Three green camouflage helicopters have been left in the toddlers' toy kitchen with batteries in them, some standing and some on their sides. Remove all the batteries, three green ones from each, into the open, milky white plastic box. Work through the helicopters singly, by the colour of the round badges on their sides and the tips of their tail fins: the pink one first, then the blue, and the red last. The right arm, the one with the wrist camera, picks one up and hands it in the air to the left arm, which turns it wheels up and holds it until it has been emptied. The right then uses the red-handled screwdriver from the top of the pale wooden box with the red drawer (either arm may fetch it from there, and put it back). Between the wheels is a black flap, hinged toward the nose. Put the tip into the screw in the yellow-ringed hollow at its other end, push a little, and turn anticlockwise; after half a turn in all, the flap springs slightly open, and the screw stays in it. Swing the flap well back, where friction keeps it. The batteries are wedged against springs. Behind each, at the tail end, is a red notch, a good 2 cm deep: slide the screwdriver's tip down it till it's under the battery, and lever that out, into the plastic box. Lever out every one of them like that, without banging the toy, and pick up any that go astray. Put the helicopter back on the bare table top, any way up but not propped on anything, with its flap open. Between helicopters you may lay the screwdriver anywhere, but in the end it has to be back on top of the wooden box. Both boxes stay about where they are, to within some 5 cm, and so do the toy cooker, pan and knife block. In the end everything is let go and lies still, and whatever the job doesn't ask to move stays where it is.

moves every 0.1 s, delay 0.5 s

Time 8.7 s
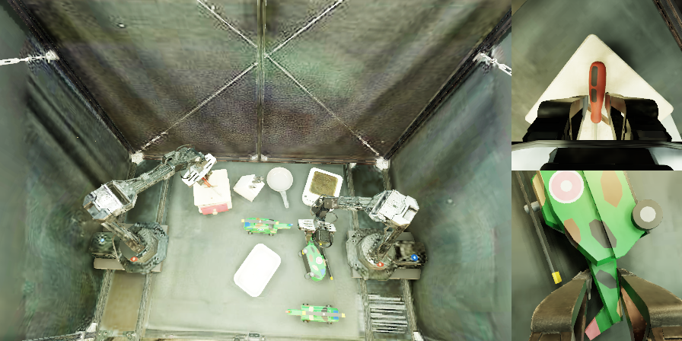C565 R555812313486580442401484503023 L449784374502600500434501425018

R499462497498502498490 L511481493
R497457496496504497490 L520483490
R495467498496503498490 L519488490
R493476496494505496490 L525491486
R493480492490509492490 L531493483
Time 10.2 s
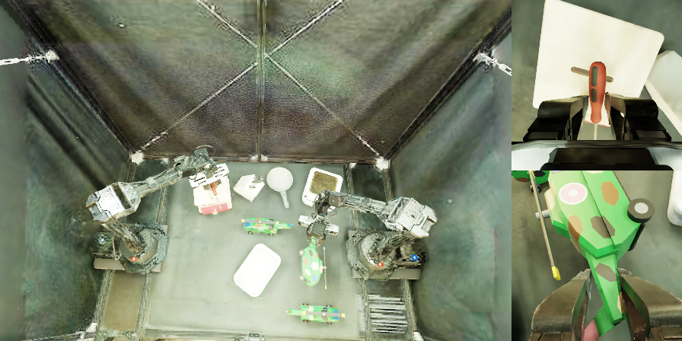C565 R555793306487568428405511529022 L460780363500600499405500469018

R491486486486512490490 L506495501501558498490
R492486485485512489490 L506495501501558498490
R492487485485512489490 L506495501501558498490
R493486485485512490490 L505495501501558498490
R493486485486513490490 L505495500500558498490
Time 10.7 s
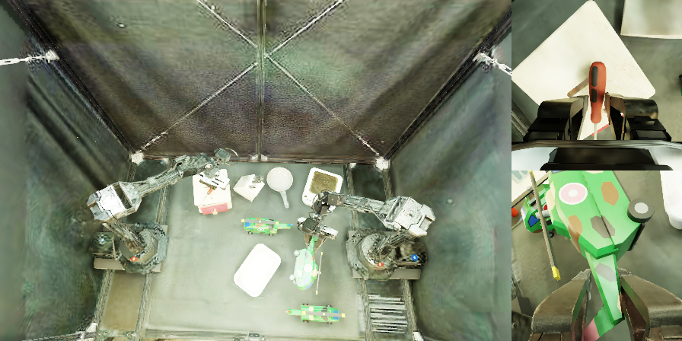C565 R553787300482556419417535543022 L458780360498600498419499558018

R493486485486513490490 L505496500500558498490
R492485485486512491490 L505495499500558498490
R492485485486512491490 L505500499501536498490
R492484486486512491490 L505504498501514498490
R493485486486512490490 L504508498501503499490
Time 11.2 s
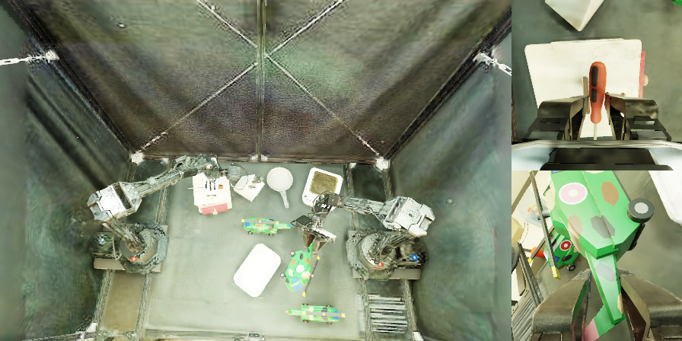C565 R551782293474543413436560549022 L455780359497600500501500600018

R493485486487513491490 L503509498
R492485487487513491490 L503509498
R492485487487513491490 L503508498
R492486487487513490490 L503504498
R492486487487513491490 L503502498
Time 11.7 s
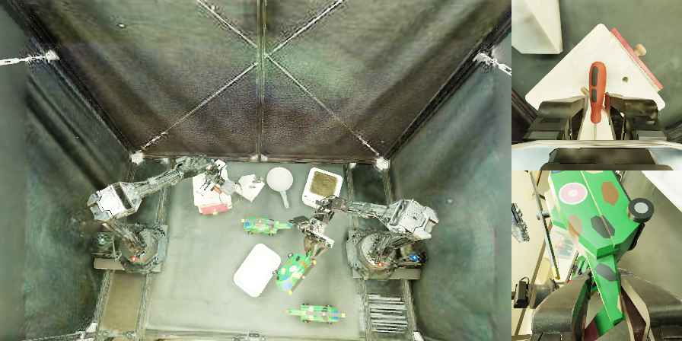C565 R549777286463531412460580545022 L453781361498600501556500583018

R492486487487513491490 L502501497499501499540
R493486487487513491490 L502501498499501499540
R493486487487513491490 L503500497499501499538
R492486487487512491490 L503500498500501499518
R491486488487513490490 L503487497500501499505
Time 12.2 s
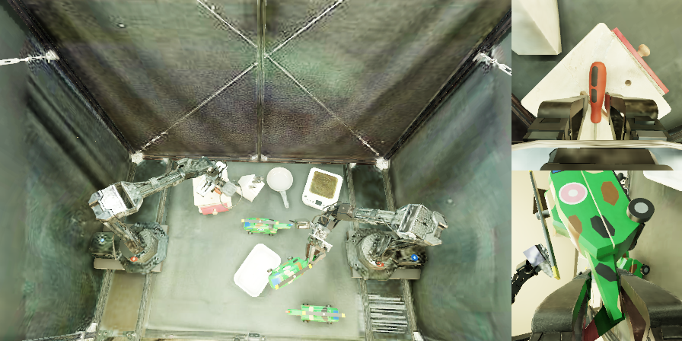C565 R547771280449522417485593533022 L453784361498600502556500583018

R491485488488513490490 L503475495500500498500
R484487490490511492490 L509470484502500491500
R477488492492508495490 L516471475505500484500
R480491495495505498490 L514481478504500486500
R486491498 L514489474503499485500
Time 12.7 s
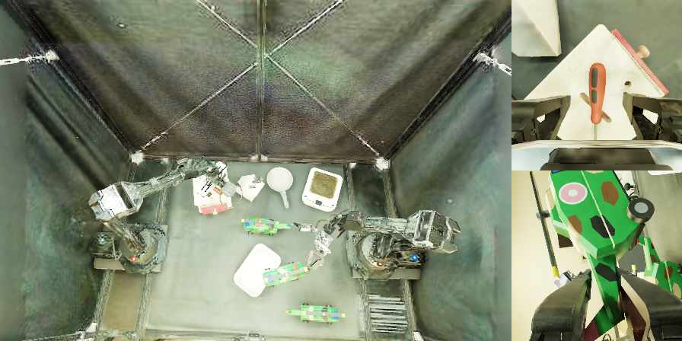C565 R544765274436516425509599514022 L454784361498600501557500582062

R491492500 L515494470502497482500
R493493500 L512495476502498486500
R493493500501499503490 L514495473501498485500
R494493499501499503490 L515496469499497483500
R496495499 L513495476499498486500
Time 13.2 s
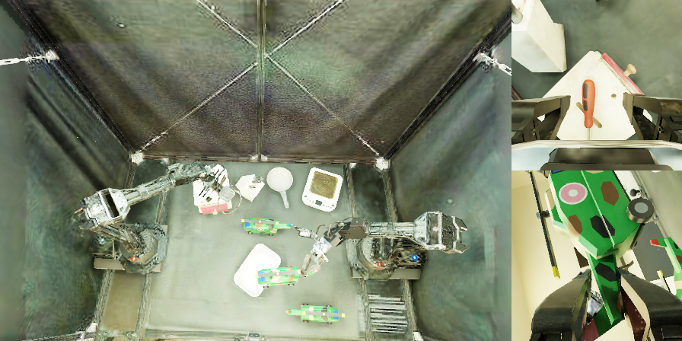C565 R538762270428516433523597499022 L458776353512599504557489582062

R498497499 L513496473498498486500
L515496469497496483500
L513496476498497486500
L514496474497497486500
L515496470496495484500
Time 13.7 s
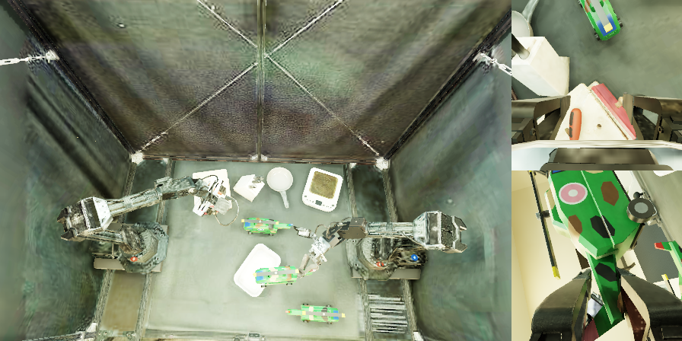C565 R537761270427515433522598498022 L464775340535594507551476583062

L512496476497497487500
L513496473496497486500
L514497471493495484500
L512497476495497488500
L513496474494497487500
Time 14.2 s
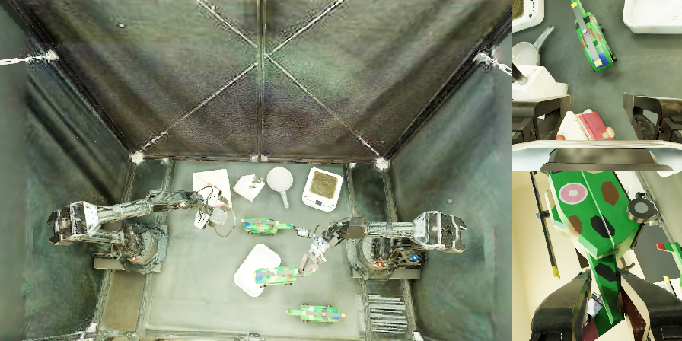C565 R536760270428515433521598499022 L470773329554584505541469586062

L515496471493495485500
L512497477494497488500
L513496474494498487500
L514497472492495485500
L512498477494497489500
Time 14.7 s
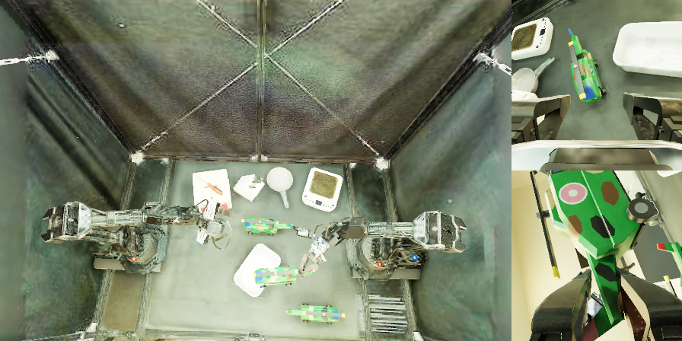C565 R536760270428515433521598499022 L477772316570572502531467589062

L512498475493497488500
L514498473491496486500
L511498476495499489500
L512498473495499488500
L515497471492497486500
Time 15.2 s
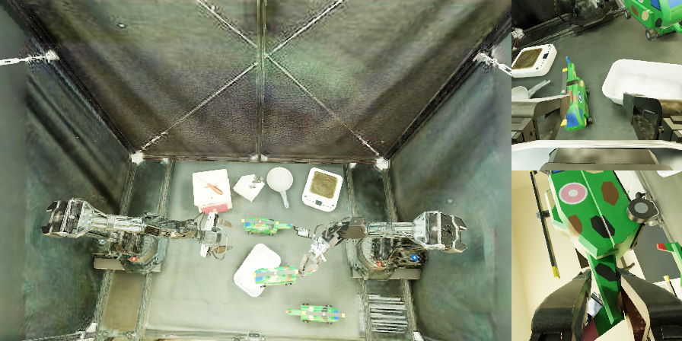C565 R536760270428515433521598499022 L483769303583555499520472594062

L511498476493498489500
L510498477494499490500
L510499480494498490500
L510498478494499489500
L508497482496500492500
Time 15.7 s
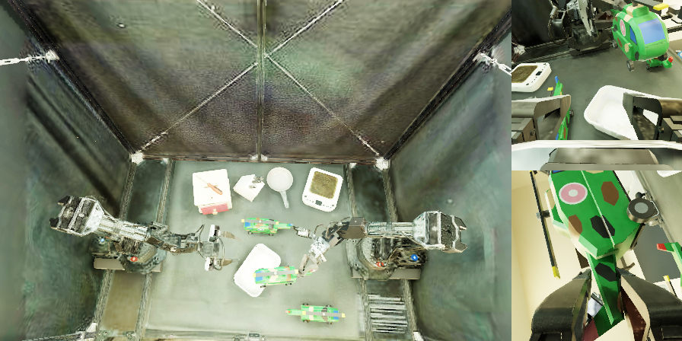C565 R536760270428515433521598499022 L489767292592539498511481598062

L508495486496499493500
L508495487496499493500
L508494487496500493500
L508493488497500494500
L508493489497500494500
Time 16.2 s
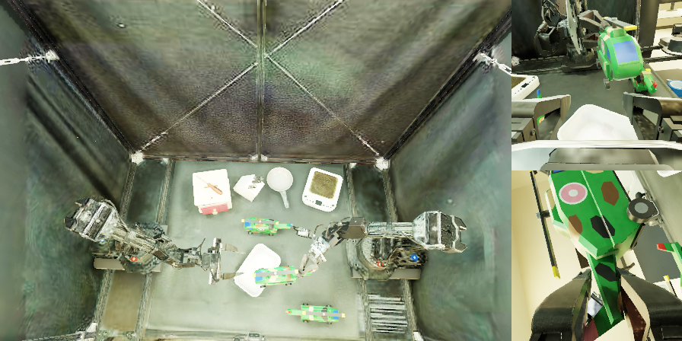C565 R536760270428515433521598499022 L493766282597525496507490599062

L507494490497500494500
L507494490497500494500
L506494491498500495500
L505494493499500496500
L504495495
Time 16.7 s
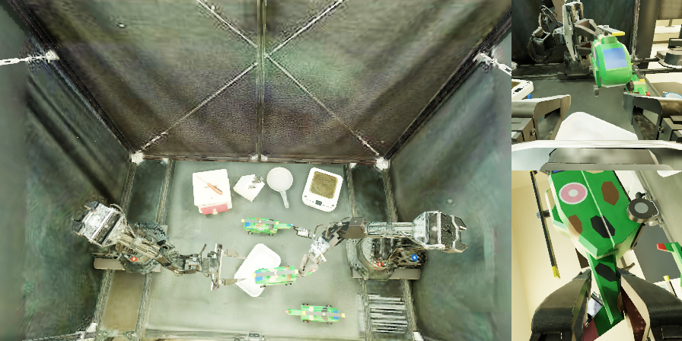C565 R536760270428515433521598499022 L495766277598518496505494600062

L503495497
L503496497
L503495497
L503495497
L502496498
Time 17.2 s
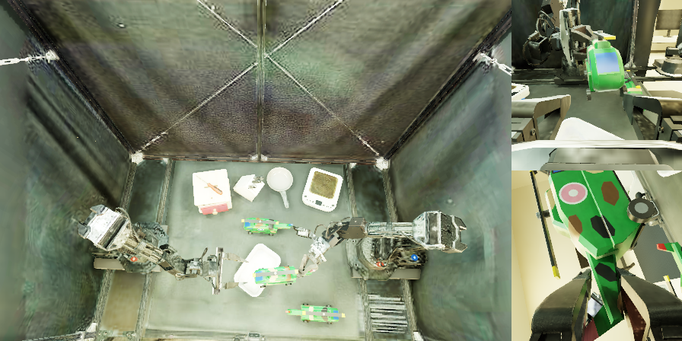C565 R536760270428515433521598499022 L496765275599513496504497600062

L501498499
hold
hold
hold
hold
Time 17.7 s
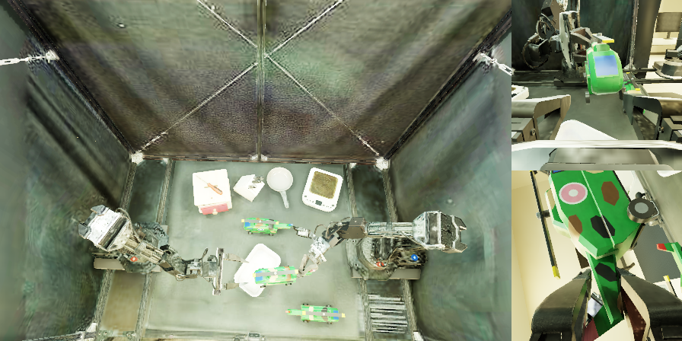C565 R536760270428515433521598499022 L496764274599511496504497600062

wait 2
L503493497499497505500
L506487493498493511500
L506482488496492513500
L506480487495492514500
L506488493495494509500
L506495496496497504500
L510500499
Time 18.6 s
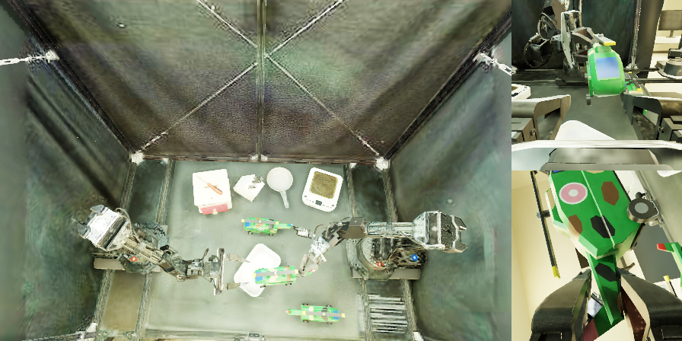C565 R536760270428515433521598499022 L497764274599513498503497600062

L514503500
L523506502
L530507504
L522505504
L520504504
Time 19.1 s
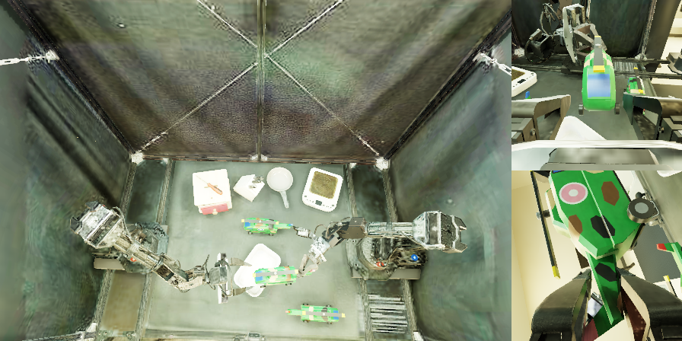C565 R536760270428515433521598499022 L501758271596528507492500600062

L520503502
L520503502
L516503503
L514501503
L512500503
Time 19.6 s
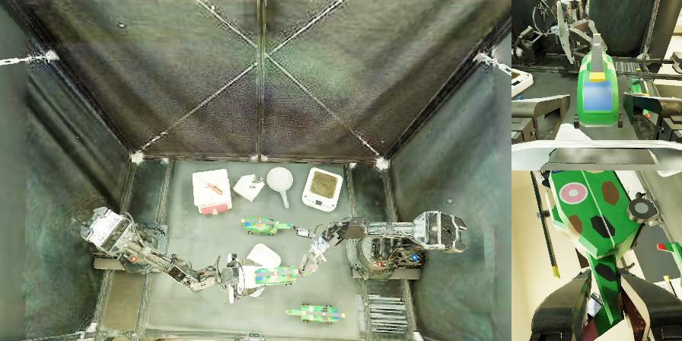C565 R536760270428515433521598499022 L510761271596529507492500600062

L510500503
L510500503
L510500503
L509500503
L507498503
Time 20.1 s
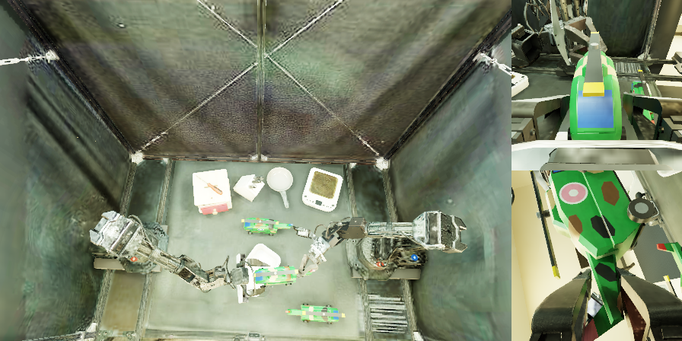C565 R536760270428515433521598499022 L517764271596529507493500600062

L505497502
L502498502
L501497502
L502498503
L502497503
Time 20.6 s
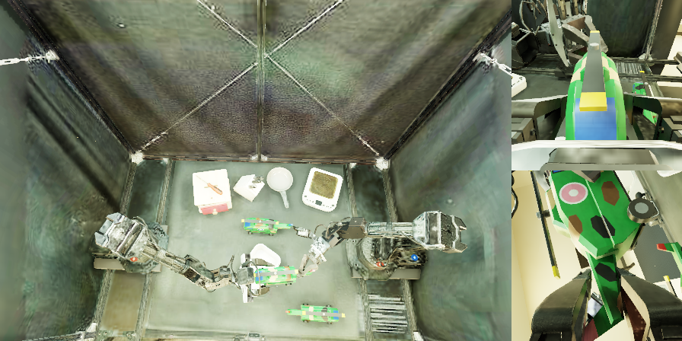C565 R536760270428515433521598499022 L520765272596529507493499600062

L501497502
L500498501
L500498500
hold
hold
hold
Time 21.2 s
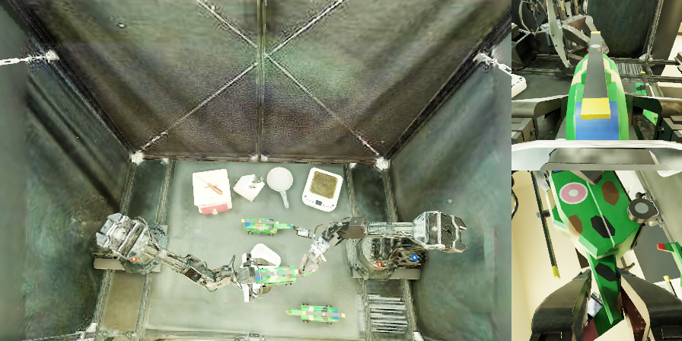C565 R536760270428515433521598499022 L521765272596529507493499600062

hold
L500498500
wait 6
L500499500500500500460
L500500500499500500460
L500500500500500500460
L500500500500500500460
L500501500500500500460
R500501500500500500522
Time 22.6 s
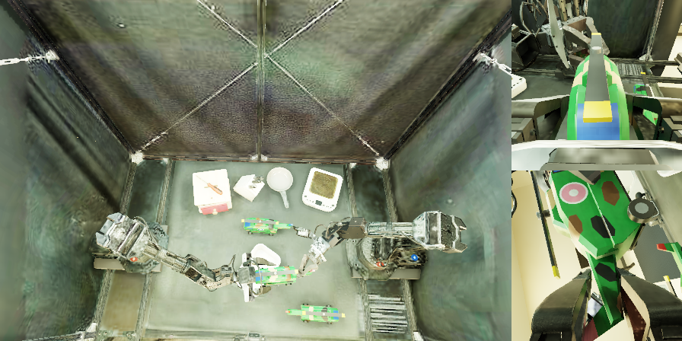C565 R536760270428515433521598499022 L521764272596528507493500600057

R500500500500500500522
R500501500500500500518
hold
hold
hold
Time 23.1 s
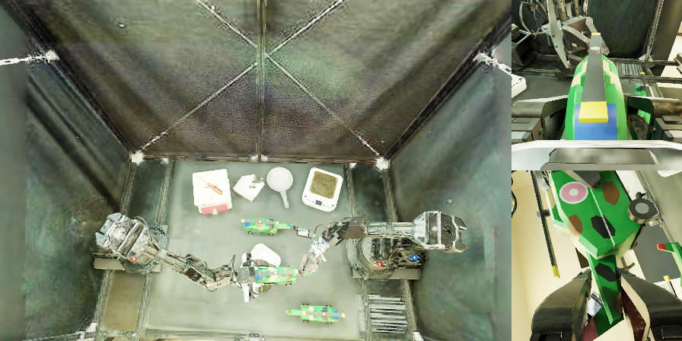C565 R536760270428515433520598499024 L521764272596528507493500600052

hold
R510498509
R519496517
R518496531503502499500
R514499538506502498500
R509501527505502498500
R493501524509502498500 L490503502500502497490
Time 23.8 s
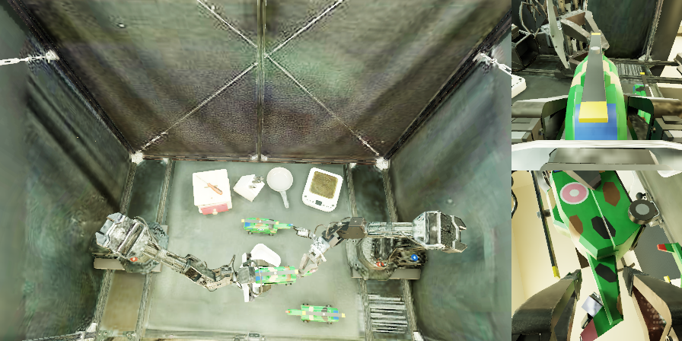C565 R536760270428514432520598499043 L521764272596528507493500600052

R479503523513503498500 L479506503501505494490
R475504525513504498500 L475506504502506493490
R472504527514504498500 L470503504503507491490
R469504528515504498500 L464505504504508489490
R471504526513504498500 L465506504503507489490
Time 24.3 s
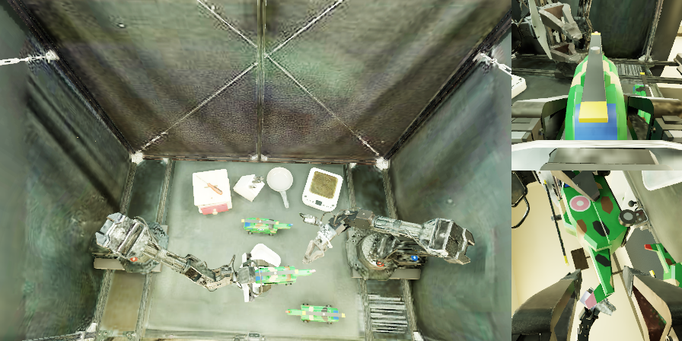C565 R541759282427518435520598505043 L521764272596528507493500600052

R471504524514504498500 L478502503519507493490
R470503526515505498500 L489501501535506496490
R472502524514504498500 L496500502537504498490
R471502525514504498500 L497501502538504499490
R469503527515504499500 L497502500540504499490
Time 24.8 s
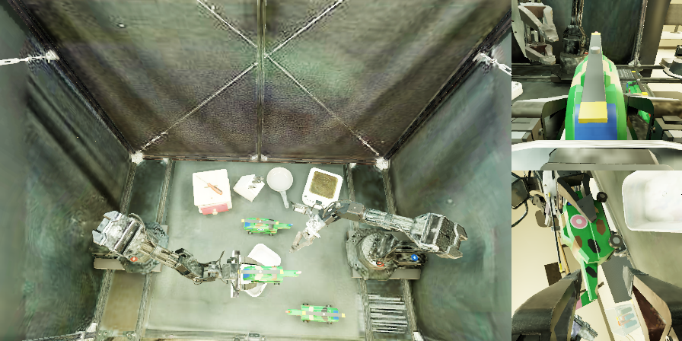C565 R530762293424533443523594524043 L509768273599516498502499600052

R471503525514504499500 L497502500537504499490
R470501525515504499500 L497502501537504499490
R469501527516505499500 L497503500540504499490
R471500525514504499500 L497504501537503500490
R470500526514504499500 L497504501538503500490
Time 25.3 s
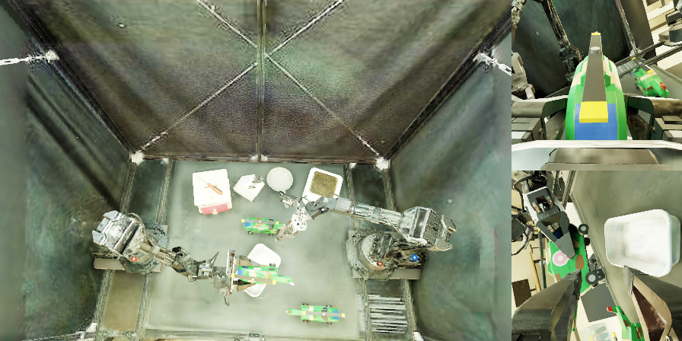C565 R518765304423546456528586542043 L506769274599511496509449586052

R468499528516505499500 L497505500540504500490
R471498526515504500500 L497505499536504500490
R470497526516504500500 L497505500537504500490
R468497528516504500500 L496506500541504500490
R470496525515504501500 L497507500537503500490
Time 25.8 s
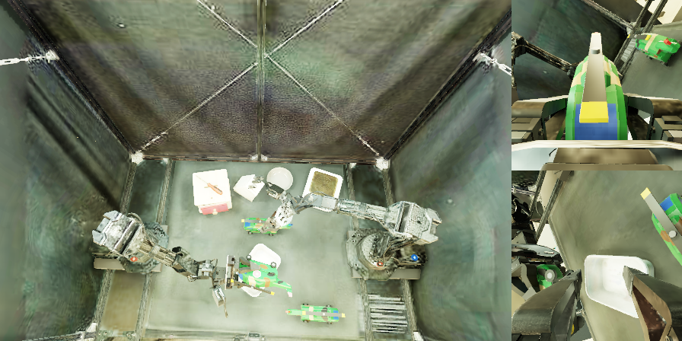C565 R505768316423557470533575558043 L506770277599510497510408539052

R470496526516504501500 L497507501537503500490
R468495528517504501500 L497506501540503500490
R470493526516504501500 L497506501537503500490
R470493526516504501500 L497507501537503500490
R468492527517504501500 L497507501540504500490
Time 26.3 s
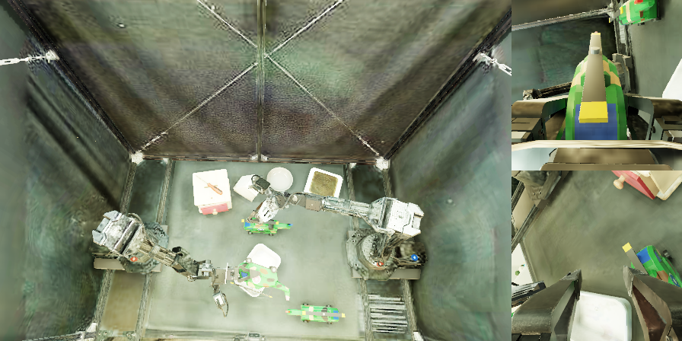C565 R493771328424564487538559571043 L506769279600509496508403475052

R469492525516503502500 L497507501537503500490
R468490525517502502500 L497507502521502501490
R467489527518503502500 L497507503507500502490
R469488525517503502500 L497507503
R469488525517502502500 L497507502
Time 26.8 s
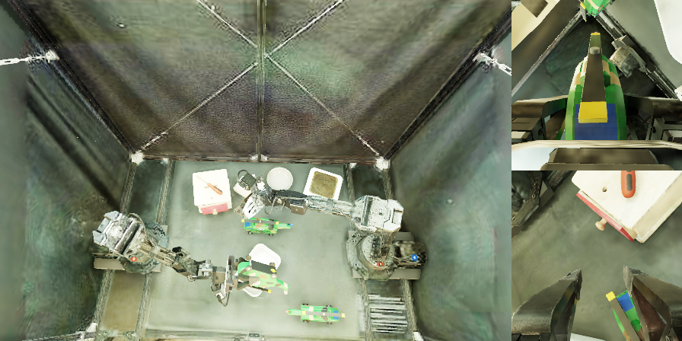C565 R481775340426567506545542579043 L506768281600508496502436423052

R470487524516502502500 L497507502
R472486522515502502500 L497507502
R479484515511501503500 L498505501
R482483511509501503500 L499503500
R484483510508501503500
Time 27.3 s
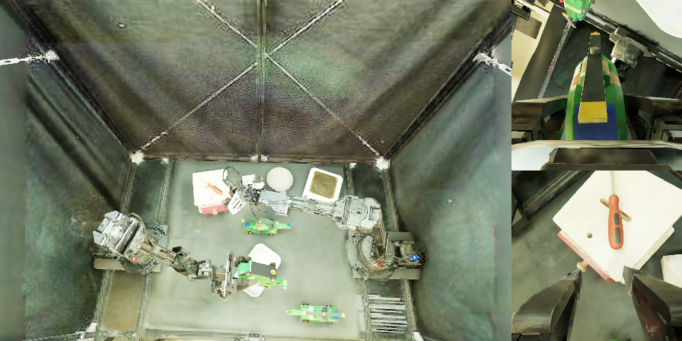C565 R468777352429566524549522584043 L506767281600507496500457410052

R485483509507501503500
R487482508506501504500
R489482506505501504500
R489481505505501504500
R490481505504501504500
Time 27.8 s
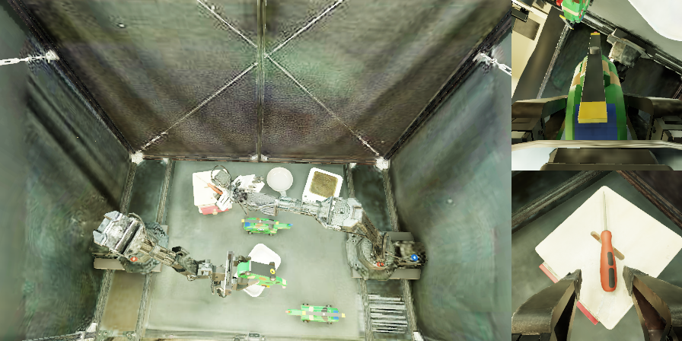C565 R460779361432563537552507585043 L505768281600509497501457410052

R490481504504501504500
R491481504504500505500
R492479502503500505500
R494479500502500505500
R495479499501500505500
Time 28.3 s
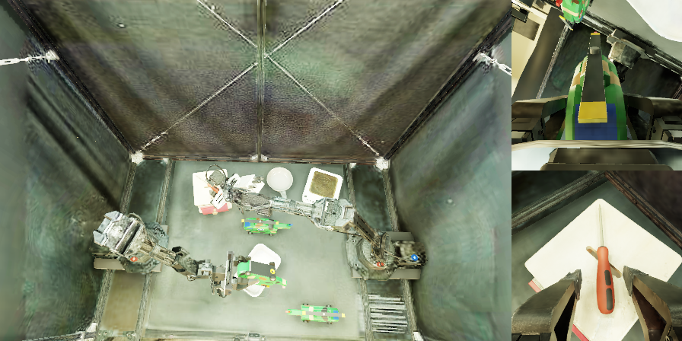C565 R456780365433561542553500585043 L505768282600509497501457410052

R496480498501500505500
R496481498501500504500
R496480498501499505500
R497482498501499504500
R498484499501500503500
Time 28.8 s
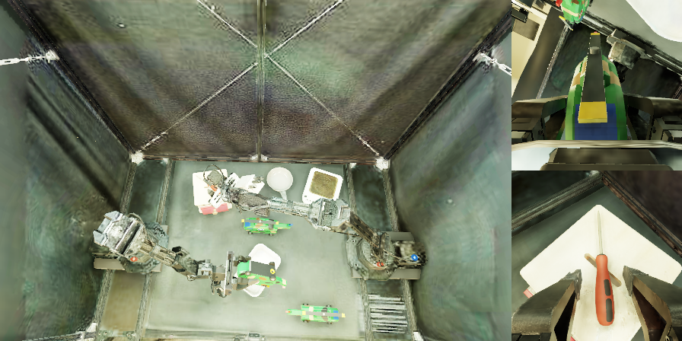C565 R454780367433560545554497584043 L505768282600509497501457410052

R500487500
R500490499
R501493501
R500496501
hold
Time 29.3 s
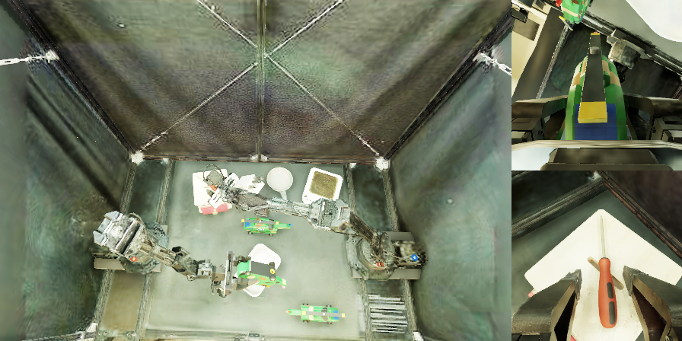C565 R453778366432558545553497585043 L505768282600509497501457410052

hold
R501502500
hold
hold
hold
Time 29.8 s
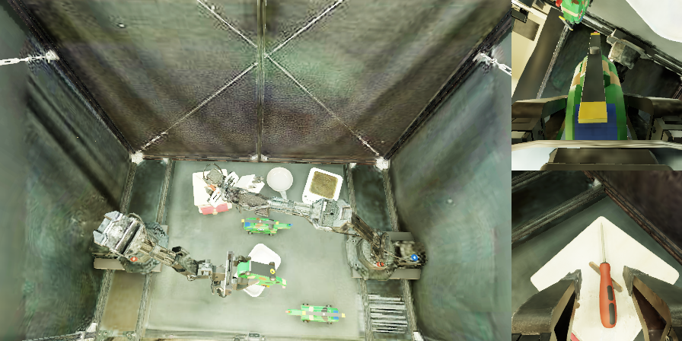C565 R453775366431557545554498584043 L505768282600509497501457410052

R501502500
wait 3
R497509504
R495517508
R493524509500499500500
R495528510
R496526511
R497523510
R499520509
R499516507
R500517507
R500519506
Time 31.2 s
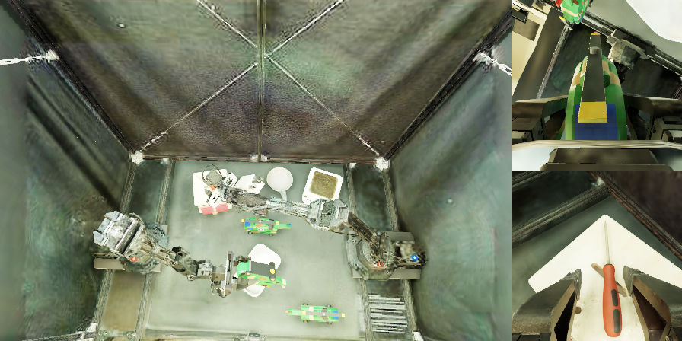C565 R451779367430556544552498585043 L505768282600509497501457410052

R500520506
R501521506
R502518505
R502516505
R503516505
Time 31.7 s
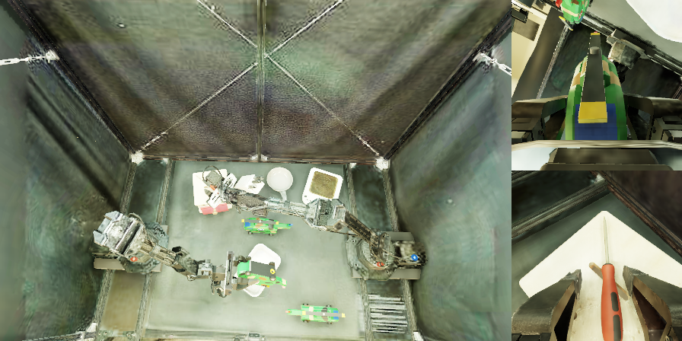C565 R450783368429555544552499585043 L505768282600509497501457410052

R503517505
R503515505
R503516505
R503512504
R502507502
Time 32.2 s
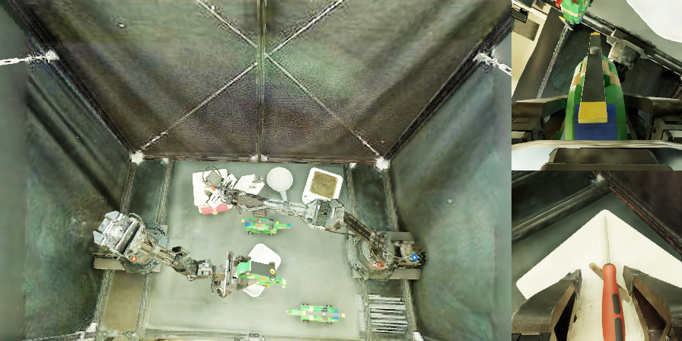C565 R450784368429555544552499585043 L505768282600509497501457410052

R502508502
R502508502
R502508502
R502507501
R502507501
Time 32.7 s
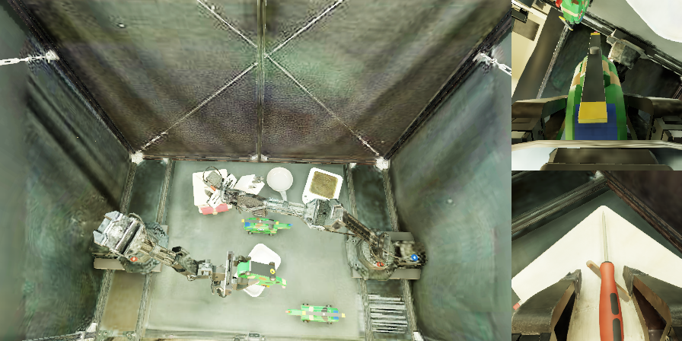C565 R450786369429555544552499585043 L505768282600509497501457410052

R501506501
R501506501
R502506501
R502506501
R502506501
R501506501
R501506501
R502506501
R502506501
R501505501
R501504501
R502506501
R503508503
R505510505
R504509504
R505508505
R505508504
R505508504
R505509504
R505508505
R505508504
R505508504
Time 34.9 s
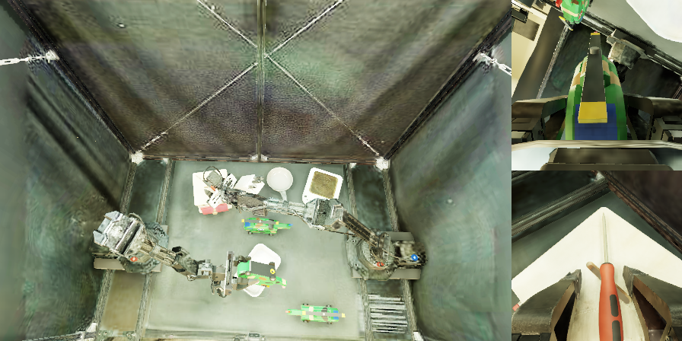C565 R449786369428554544552499586043 L505768282600509497501457410052

R505508504
R505508504
R505508504
R505508504
R505508504
R506504503
R506499502
R506500501
R505501502
R504501501
R504500501
R504500502
R504501502
R502500501
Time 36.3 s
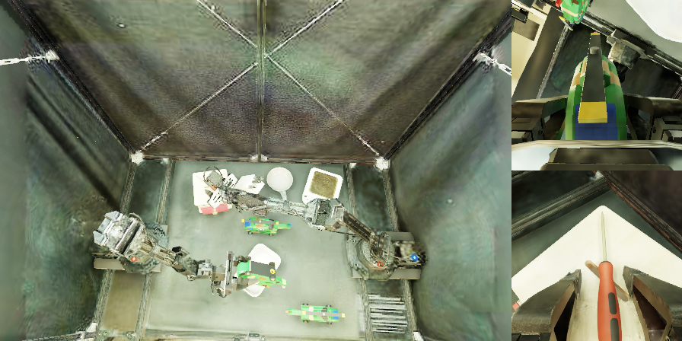C565 R450786369429555544552499585043 L505768282600509497501457410052

R502500501
hold
hold
R501501502500500500460
R501500502500500500460
R501501501500500500470
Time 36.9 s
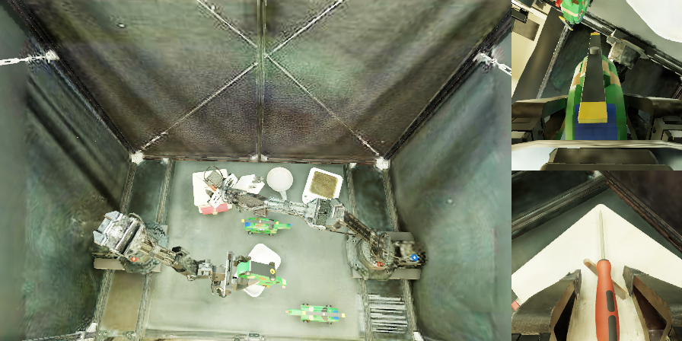C565 R451786369430556544552499585043 L505768282600509497501457410052

R500497502499501500487
R499497501499500500487
R500498501499501500487
R503486498
R507474495498502501490
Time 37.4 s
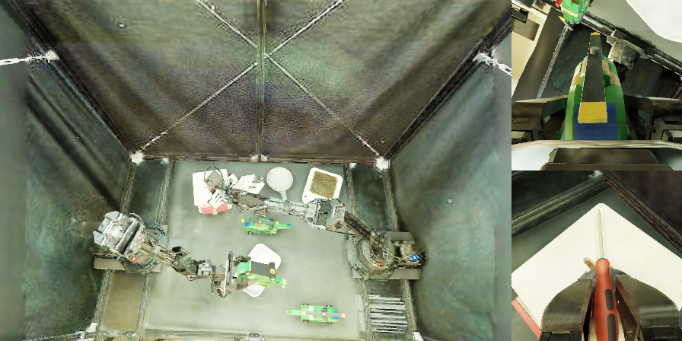C565 R451786369430556544552498585013 L505768282600509497501457410052

R513466486491504501490
R516460478486506502490
R515459472482508504490
R513460469481508505490
R512464467481508504490
